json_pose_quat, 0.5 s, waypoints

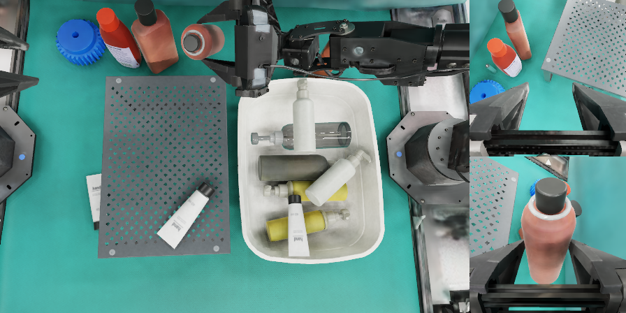R 144 10 227, 29 84 -46, 82 4 58, 50. L 78 259 276, 26 -67 -69, -93 -36 0, 49. Camera -127 -8 691, 18 -5 -98, 0 -100 5
{"right": {"position": [0.144, 0.010, 0.227], "rotation": [0.137, -0.479, -0.708, -0.501], "gripper": 0.050}, "left": {"position": [0.078, 0.259, 0.276], "rotation": [0.223, 0.759, -0.519, 0.324], "gripper": 0.049}}

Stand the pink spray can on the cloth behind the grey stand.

{"right": {"position": [0.205, 0.019, 0.196], "rotation": [0.252, -0.538, -0.659, -0.461], "gripper": 0.009}, "left": {"rotation": [0.222, 0.759, -0.519, 0.325], "gripper": 0.050}}
